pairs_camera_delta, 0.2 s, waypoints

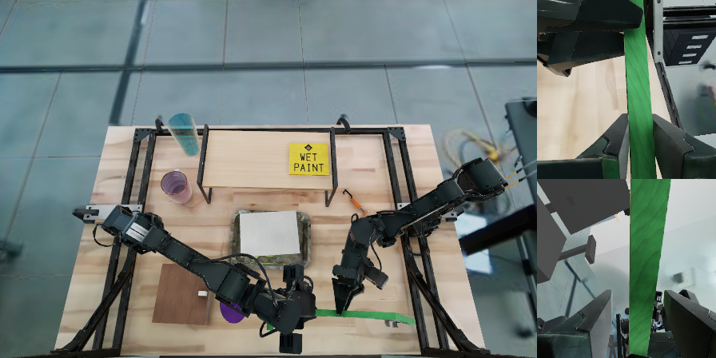R 168 303 754, -32 88 -36, -33 -46 -83, 34. L 102 315 770, 76 36 55, -8 88 -47, 14. Camera 1038, -1 -42 -91

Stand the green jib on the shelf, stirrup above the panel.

R: position x=-3 y=+5 z=-2 rotation rx=+0.3 ry=+0.2 rz=-0.4 grip=-34 | L: position x=+0 y=+0 z=-2 rotation rx=-0.1 ry=+0.1 rz=+0.0 grip=-14
